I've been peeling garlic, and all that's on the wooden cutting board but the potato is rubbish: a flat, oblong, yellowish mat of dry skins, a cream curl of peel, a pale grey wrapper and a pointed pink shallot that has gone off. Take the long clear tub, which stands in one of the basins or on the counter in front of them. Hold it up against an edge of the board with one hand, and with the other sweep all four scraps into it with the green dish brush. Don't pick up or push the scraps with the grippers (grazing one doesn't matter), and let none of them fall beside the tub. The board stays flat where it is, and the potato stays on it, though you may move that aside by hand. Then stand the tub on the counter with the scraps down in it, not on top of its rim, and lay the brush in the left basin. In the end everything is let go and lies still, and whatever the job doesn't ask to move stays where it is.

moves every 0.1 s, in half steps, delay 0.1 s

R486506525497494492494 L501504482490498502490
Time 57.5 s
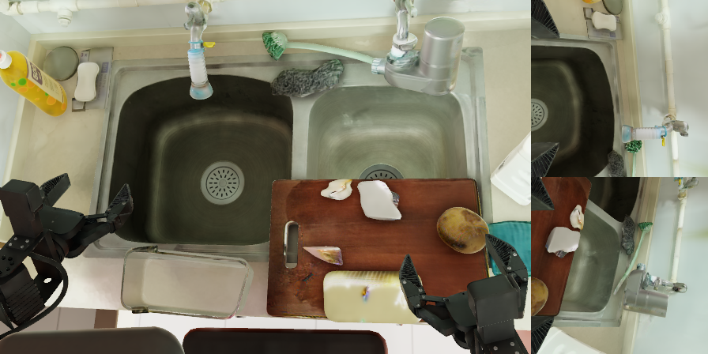C572 R534695282482556581597498523108e525655150 L399698312517558579598499480109e369687195

R472514550494488487494 L501508463480496502490
R445514587490476477483e647552616 L499496464478494502481
R435520609487470472485e669562679 L486506456470494505485e394470556
R425518623488464468477 L485508442465494506480e358444548
R428520629488466468483 L486514431458492506486e345424542
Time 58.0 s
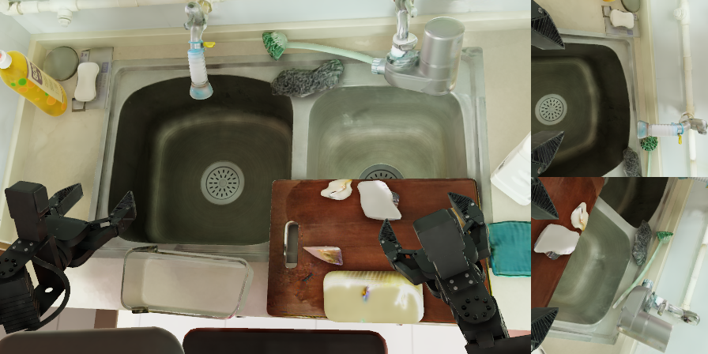C572 R526702298481568571591485538092e549664174 L401699305515568572598498482089e364686203

R426518631486466468477 L484524424455492508481e359416540
R429518633486466466484 L489528431459496509486e381410538
R430520639485464464478e514446754 L500520443469498506481
R431524645483464460485e492418747 L501514449472498505486
R444530650482464457479e472398735 L501514451472498505482e426402550
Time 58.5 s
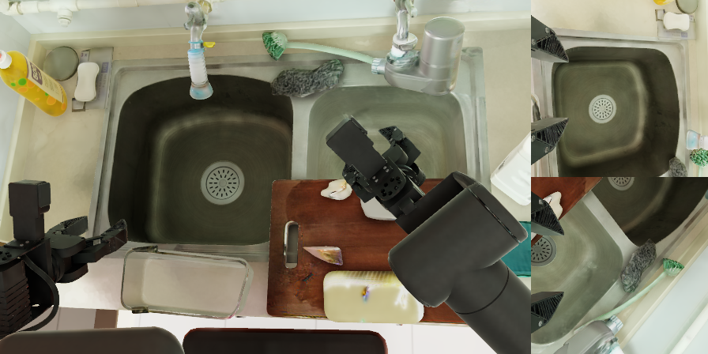C572 R507710327482581555572472564059e559664231 L400703289508589546599497489060e335666214

R450532660482464455486e447382723 L500516453473498507488e441408553
R468536669484464454483e429376700 L500520455475498507485
R482536672486466454489e410380675 L500522457474498505490
R512538669488472457488e400396642 L499528462474496503489e483458542
R529536659489476463492e392424609 L494536469474496505493e489466541
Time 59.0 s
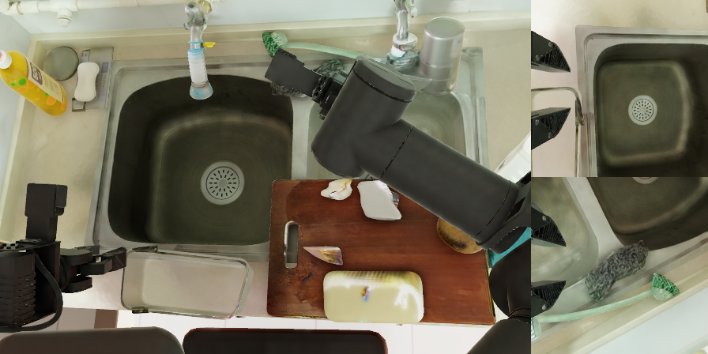C572 R497720355490591541547468582039e549649265 L400707278504596526600498492042e325651223

R540540621493486473492 L495538474476496504494
R531552584495492485495 L498534478480496504500
R523554547497496492500 L500520488488498502500e498488523
R521546525 L500506498e493478519
R512528508 L496500503
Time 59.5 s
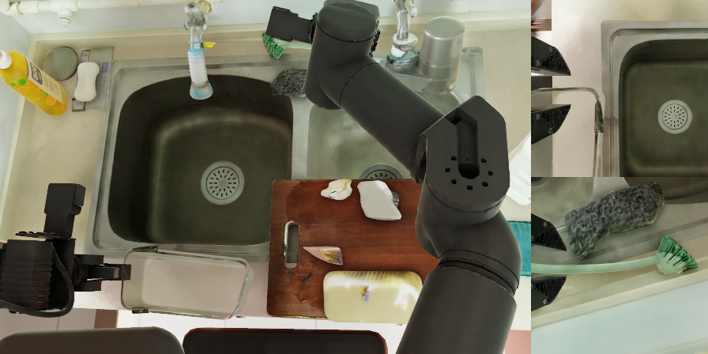C572 R503731379501593536533466588030e528642280 L400714273501599510600500495035e324647230

R506514499
hold
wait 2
Re500528488
Re494556479
R491508494e485570472
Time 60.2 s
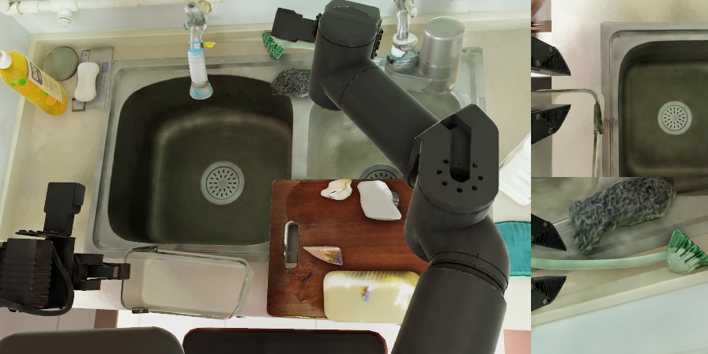C572 R505732380503593536531464588030e525647279 L399714273501599510600500495035e324645231

R490508490e476570470
R493516483495504507500e468572467
R499530470491506508500e457572465
R497534464487506506500e445572463
R504528469489506506500e428572462
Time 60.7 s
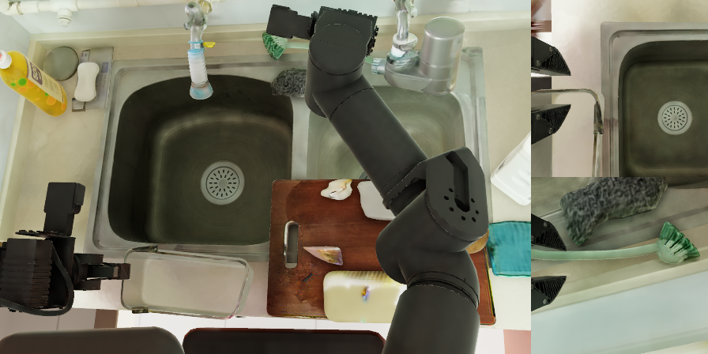C572 R503729383502591540530461587030e521657275 L399714273501599510600500495035e324645231

R510530466489506504500e411574459
R519538460487508504500e395572458
R528548452482510503500e405566460
R537558445480510502500e416560462
R543568435478512502500e428554464
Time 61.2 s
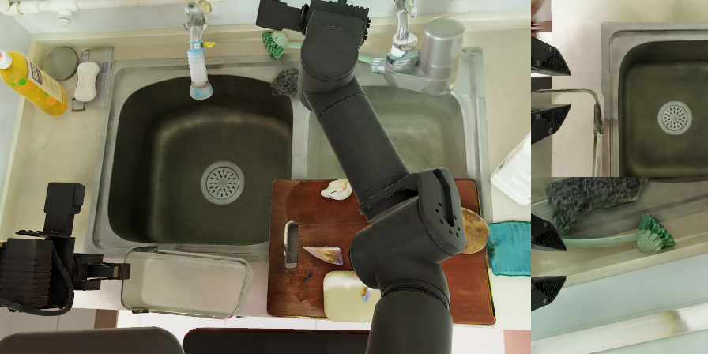C572 R498724388500589545528457586030e514662274 L399714273501599510600500495035e324645231

R548576428476512500500e439550464
R550582426474514501500e452544468
R549584424474514501500
R547584424474512501500
R545572435478512500500e478528478
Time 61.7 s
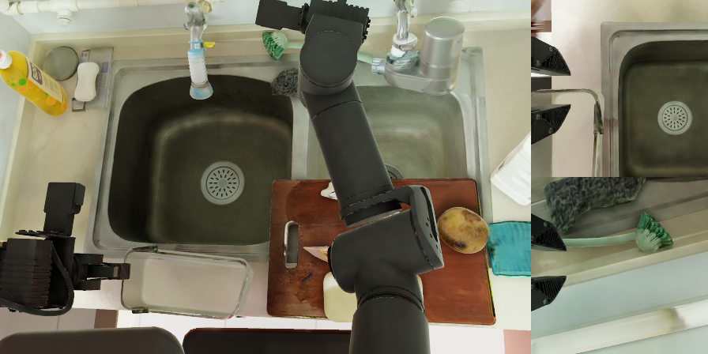C572 R498725387499590545529458586030e508665272 L399714273501599510600500495035e324645231

R543558445480510500500e476524482
R536562441478510502500
R541566438478512500500
R541566438478512500500
R530546454484508501500
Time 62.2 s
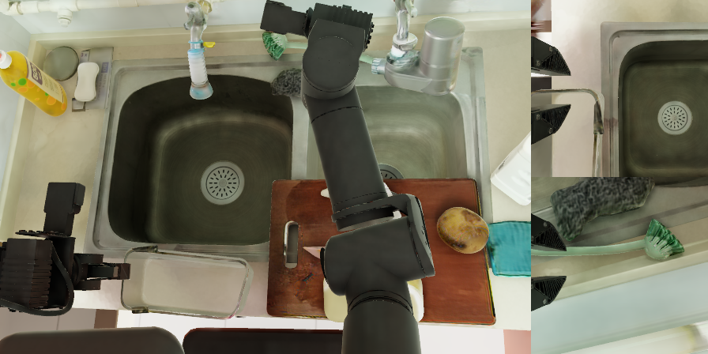C572 R501729383500591541530461587030e506666271 L399714273501599510600500495035e324645231

R522522476492504499500
R516510489
R509504494
R505502495
R503504495
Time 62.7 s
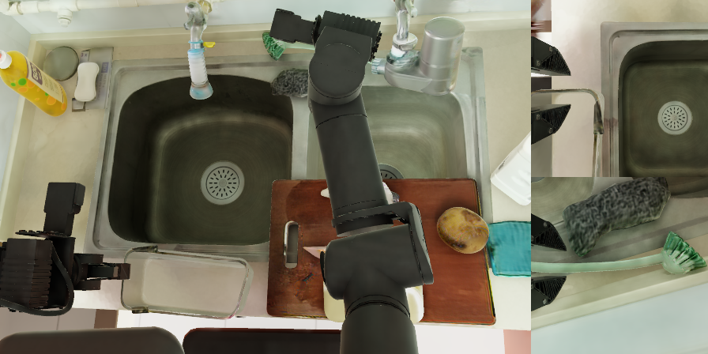C572 R503733379501593536532466588030e506668269 L399714273501599510600500495035e324645231

hold
hold
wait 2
R508508509 L501520504
R513518518 L499538506
R513522518 L498552502
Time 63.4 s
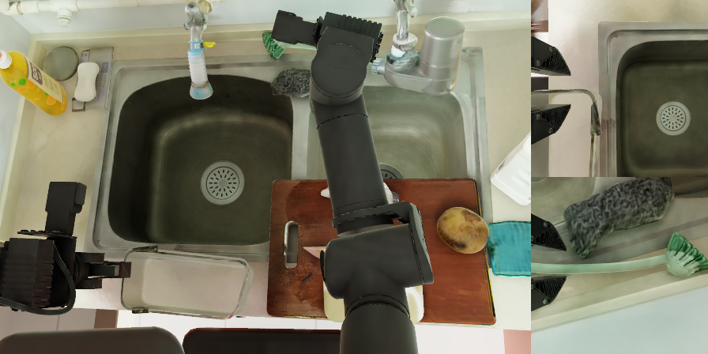C572 R505735380501593536532466588030e506667270 L399717274501599511600500495035e324646231

R507522517 L500554500e505510503
R502522512e508472521 L500550498e503506506
R502520510e506472519 L496542503
R511510506499498496470 L498524502500500500465
R507502503500500498470 L502508500500500500465
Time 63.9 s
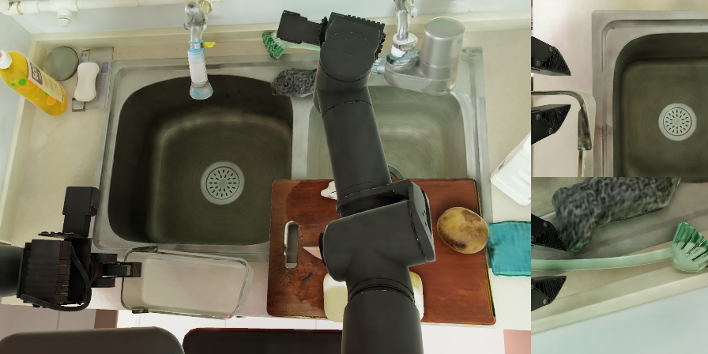C572 R505740383500593536532466588026e506661275 L399728275501599511600500495031e325649231

R504498501500500500479 L502502498500500500475
R504498501502502500487 L499502496498500500494
R504498501502502500487
R505498503500500500487
R505498503
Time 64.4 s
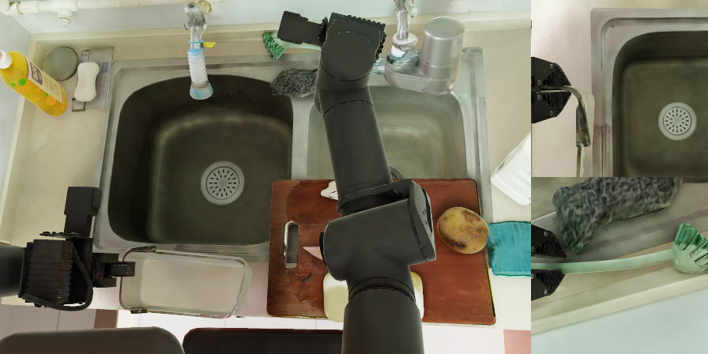C572 R505741383500594535532466589014e506660275 L399728275501599511600500495005e326649231

R504498501
R502500502
hold
hold
hold
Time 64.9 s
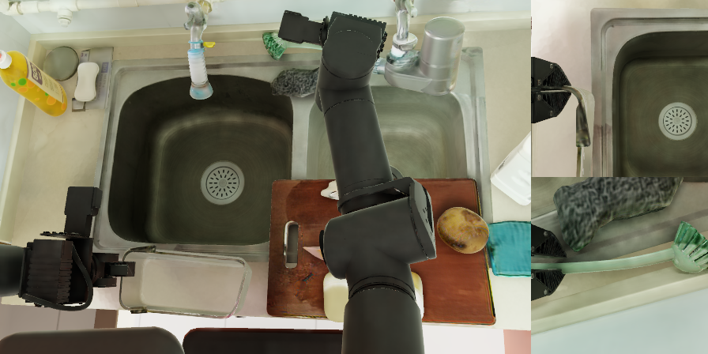C572 R505741383500594535532466589014e507660275 L399728275501599511600500495005e326650232

hold
R493476497503500504490
R485454495503500508490
R476448470510500508490
R472454444512500508490
R468484402513498502490e558590396
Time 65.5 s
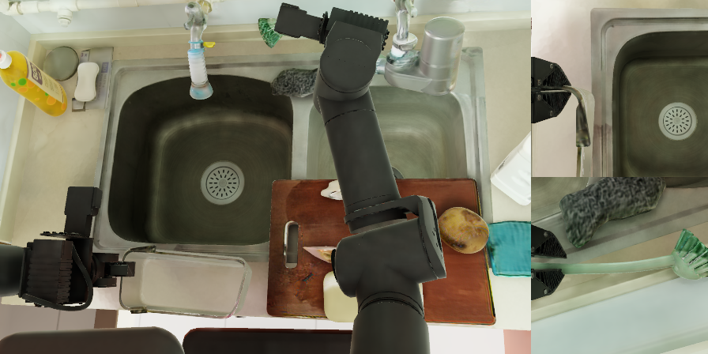C572 R503731381497592540535463586013e511668268 L399728275501599510600500495005e326649232

R471498383516498497490e562582383 Le496486509
R472500369518490489490 L508474499504504497496e490472512
R476492366520490486490 L518446499507508495496
R501462374528482475490 L529416505511512492497
R520436385536474463490 L532404508513512492500
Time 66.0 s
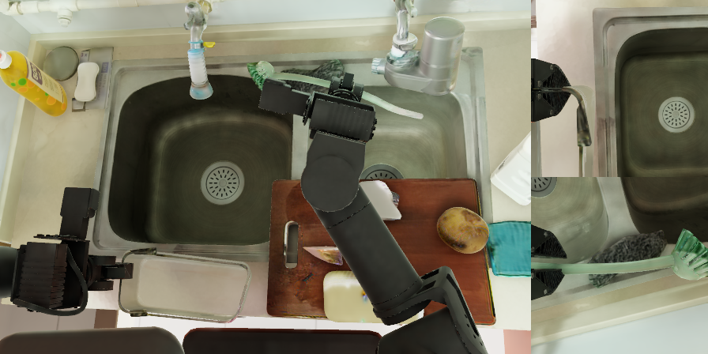C572 R501724354503582557528444578013e525685239 L401722274503599512600498492003e324645233

R535424392539470456490 L538408519518500487500
R537426392536468455490e622456378 L543416527519488482500
R545434390535470455490e627426381 L540444531516474479499
R553442389535472455490 L539468534514464477499
R560460385531474458490 L539490538513458479499
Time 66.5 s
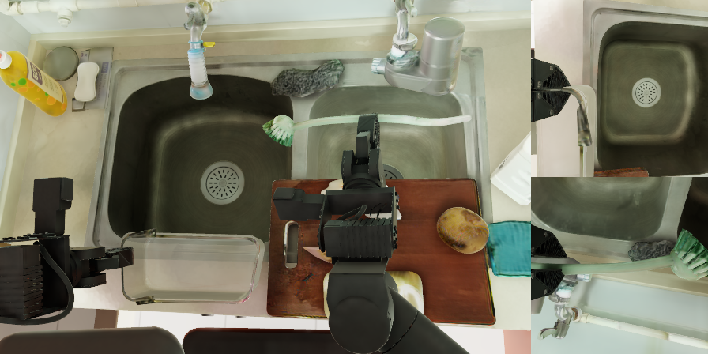C572 R513700328513546588478415548013e555672209 L410704281514595527599484506002e324643234

R569472386529474458490 L554496539510458478499
R575484389525476461490 L578502549509472482499
R575494389523478461490 L595504562510484488499e588626557
R570502396520480466490 L612504577511498494499e592578603
R570508402517482469490 L615500583510508500499
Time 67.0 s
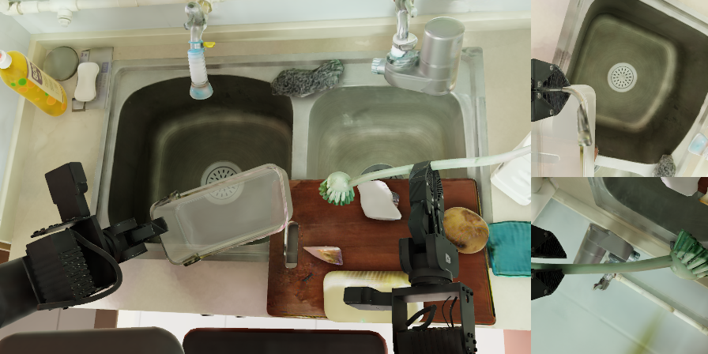C572 R530690306505516599446417516013e575643198 L425706293516591537593473526002e336661240

R552510428512488475490 L614498589511516506499
R535512449507492482490e506474509 L612496591512518508499
R519510472501496492490 L614498591512518508499
R508510488 L614500589511518506499
R500504498e498500488 L613500587511518506499
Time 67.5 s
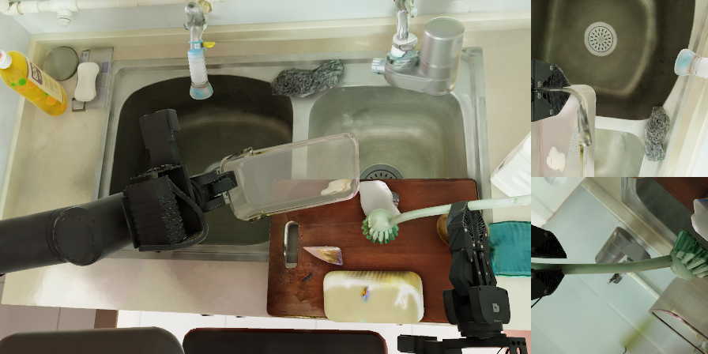C572 R540690293498505600433426503013e579631203 L456709315516589542597478509002e363663269

Re496502480 L611498587511516506499e605460574
R503506495 L611500585509516506499e606450568
R500504498 L606502589512516508499
L582532572509512506499
L561558554507506503499
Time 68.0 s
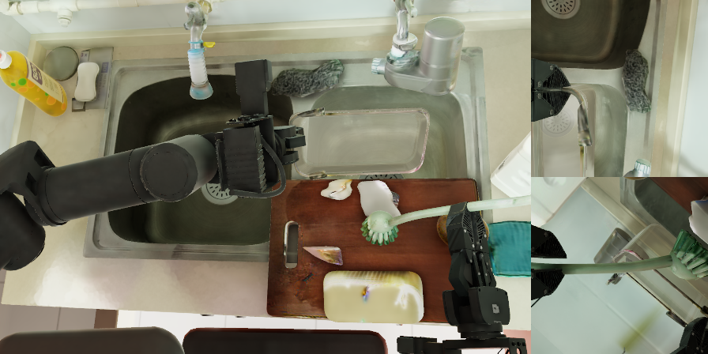C572 R540690292498506600433426503013e579631201 L480713332517588545598483495002e386657282

Re495502474 L532580533
Re494504469 L522586520
R506500499 L513592514
L512592512
L512570510
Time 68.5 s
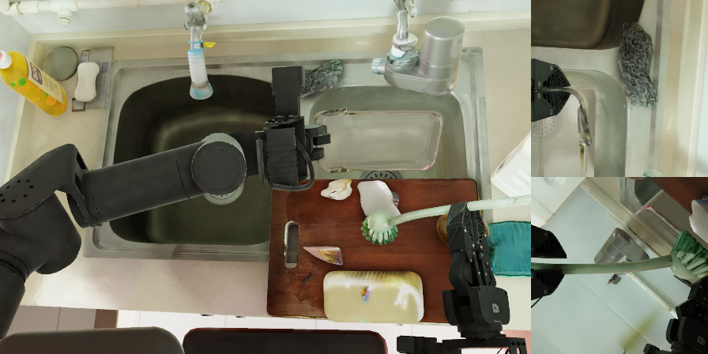C572 R540690292499506600433426504013e578631198 L487734339517587546599485493002e398660281

Re492504465 L511552506
Re492504465 L509522506
R508500499 L507502505
L507492505
L509492503
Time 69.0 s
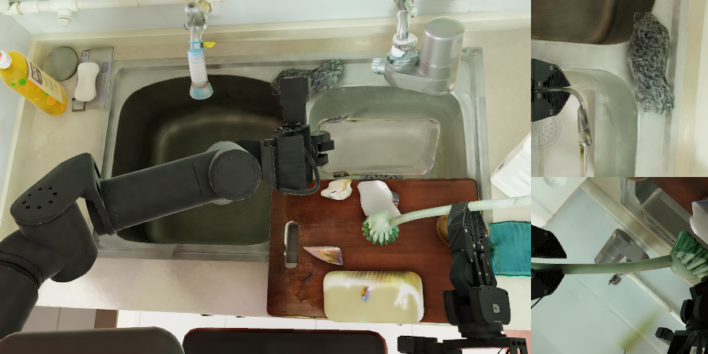C572 R540690292499506600433426504013e578631194 L488744340516587546599486493002e403662279

L509492503
L507492505
L507492503
L505494503
L505494503
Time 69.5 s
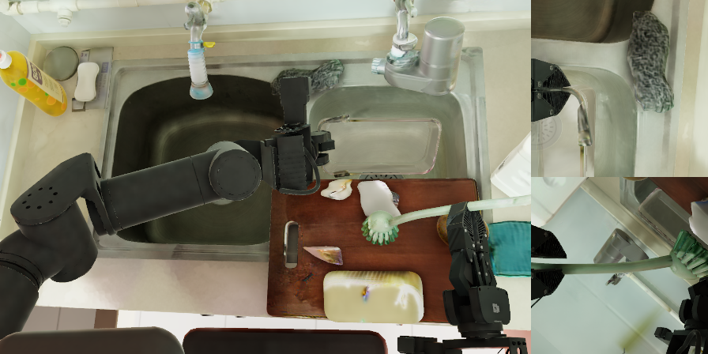C572 R540690292498506600433426504013e577631194 L488744340516587546599485493002e403662279

L502496502
hold
hold
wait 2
R491502481501510494490 L498516500504500499499
R483506460499518486490 L498532498508500499499
